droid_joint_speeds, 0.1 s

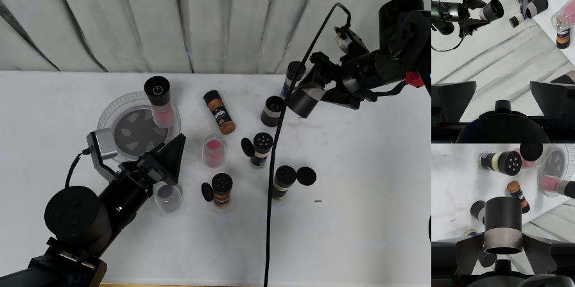R joints -2 137 124 -61 -34 12, 525 -171 188, 23 55 -80, 8 81 58, 50. L joints -18 95 22 67 13 -56, 376 84 241, 85 -52 -10, 22 50 -84, 79. Camera 149 1 719, 44 2 -90, 3 -100 -1

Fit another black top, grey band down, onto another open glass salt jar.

[0.03, 0.03, 0.18, -0.22, -0.08, 0.28, 0.62, -0.15, 0.28, 0.11, 0.31, -0.12, -0.23, 0.05]
